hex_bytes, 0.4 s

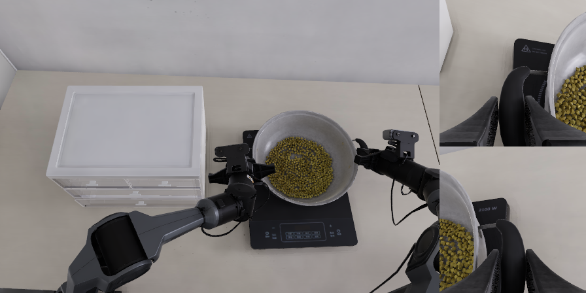R 390 813 383, -29 68 67, 94 33 8, 22. L 61 814 354, 8 70 70, 98 -20 8, 22. Camera 935, 0 90 44, 100 0 0

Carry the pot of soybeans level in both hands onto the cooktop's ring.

7E37F78157F77EF7E5A5A8077F87FE803804801A37
